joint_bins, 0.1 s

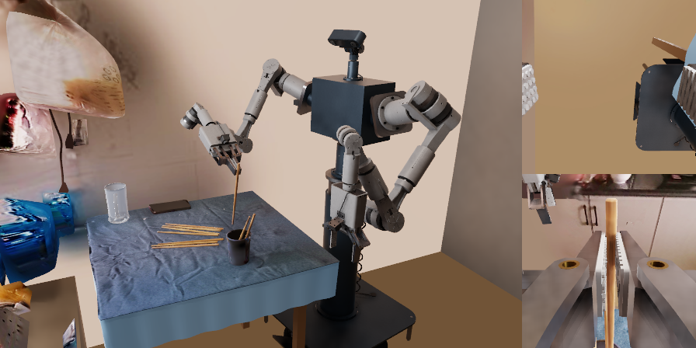R joints -46 106 107 -85 57 93 -54, 515 80 343, 9 90 -42, 99 -10 -1, 6. L joints 43 93 -98 -108 -23 149 -29, 377 425 166, 0 -1 -100, 0 -100 1, 81. Camera 1167 1184 794, -53 -78 -34, -83 56 0

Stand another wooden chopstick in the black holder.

116 131 126 138 129 118 109 0 128 128 128 128 128 128 128 255
